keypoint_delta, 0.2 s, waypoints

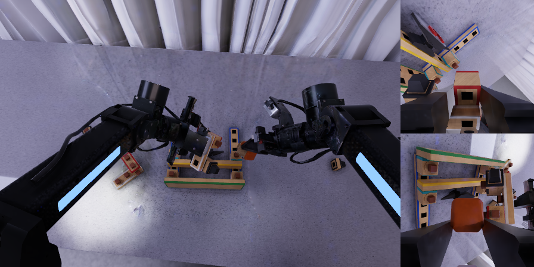R 112 526 206, -67 73 14, -74 -65 -14, 36. L -2 551 249, 72 68 14, 36 -54 76, 31. Camera 709, -2 91 42, 100 2 0

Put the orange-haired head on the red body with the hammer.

R486495505475483481501497479 L500501499495505491505491512
